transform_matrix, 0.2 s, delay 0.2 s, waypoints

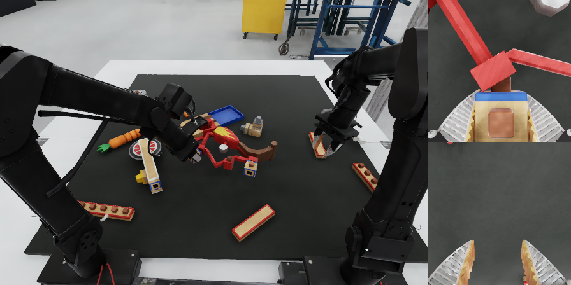R 317 -292 107, -8 20 -98, -90 -43 -1, 36. L 294 85 91, 34 -36 -87, -73 -69 0, 31. Camera -195 -3 566, 75 4 -66, 4 -100 -1
right matrix: 0.424 -0.902 -0.081 0.317 -0.881 -0.432 0.196 -0.292 -0.211 -0.012 -0.977 0.107; gripper: 0.036
left matrix: 0.597 -0.728 0.338 0.294 -0.631 -0.686 -0.363 0.085 0.496 0.003 -0.868 0.091; gripper: 0.031

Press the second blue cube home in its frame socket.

right matrix: 0.054 -0.996 0.066 0.253 -0.980 -0.040 0.196 -0.157 -0.192 -0.075 -0.978 0.115; gripper: 0.035
left matrix: 0.294 -0.942 0.163 0.335 -0.815 -0.336 -0.472 0.057 0.499 0.006 -0.867 0.081; gripper: 0.000
